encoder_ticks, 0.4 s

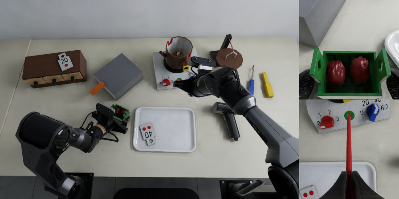R joints 37 94 -75 -1 54 34, 343 -117 191, 34 17 -93, -4 -98 -19, 7. L joints -23 108 -14 7 -50 -2, 297 175 26, 71 -34 -61, -43 -90 1, 91. Camera 0 -1 855, 41 5 -91, 5 -100 -3
2463,3122,1196,2041,2661,2429,7,1788,3273,1887,2132,1478,2021,91

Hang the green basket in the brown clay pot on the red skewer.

2464,3122,1196,2041,2661,2429,0,1790,3332,1866,2126,1433,2030,86
